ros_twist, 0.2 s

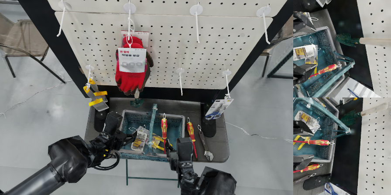R 513 -38 243, 78 15 -60, 19 -98 0, 45. L 559 163 233, 65 -36 -67, -43 -90 6, 77. Camera 302 54 1060, 44 4 -90, 9 -100 -1

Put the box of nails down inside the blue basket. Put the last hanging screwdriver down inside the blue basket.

right_twist: {linear: {x: -0.104, y: -0.063, z: 0.129}, angular: {x: 0.03, y: -0.17, z: 0.00}}
right_gripper: {position: 0.046}
left_twist: {linear: {x: -0.150, y: 0.096, z: 0.166}, angular: {x: 0.03, y: -0.38, z: 0.23}}
left_gripper: {position: 0.078}
